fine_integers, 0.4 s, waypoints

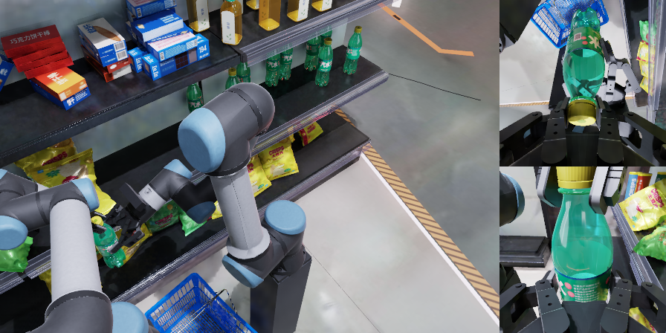R 275 173 785, -6 92 -38, 100 7 0, 55. L 271 175 885, -22 -56 -80, 93 -37 0, 30. Camera -455 218 1801, 53 -40 -75, -60 -80 0
27488,17314,78542,-14263,-15336,-9605,5503,27094,17494,88478,22147,15060,-7437,2970

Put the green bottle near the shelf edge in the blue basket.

27536,17090,78631,-14249,-15350,-9618,8500,27044,17496,88438,22136,15189,-7435,0
